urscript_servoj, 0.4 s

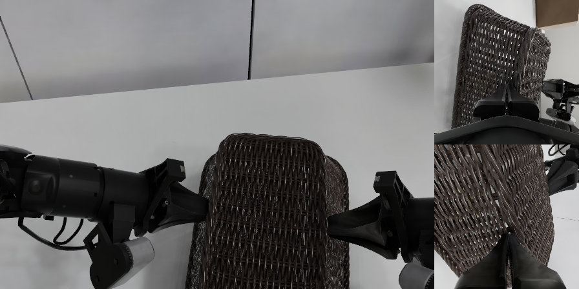R joints -10 90 -21 -86 -54 -60, 266 -175 136, 45 74 -50, 28 42 86, 0. L joints -25 115 -63 89 -51 54, 321 -28 129, 4 -85 -52, -13 -52 85, 0. Camera 5 11 613, 64 -12 -76, -18 -98 0
servoj([-0.1774, 1.5621, -0.3751, -1.4996, -0.9360, -1.0431]) # right
rq_move(255) # right
servoj([-0.4328, 2.0126, -1.0953, 1.5566, -0.8942, 0.9457]) # left
rq_move(255) # left

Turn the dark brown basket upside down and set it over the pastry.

servoj([-0.2479, 1.7763, -0.3661, -1.4036, -1.0308, -1.1533]) # right
servoj([-0.4898, 2.0808, -1.1414, 1.4755, -0.9570, 0.8403]) # left
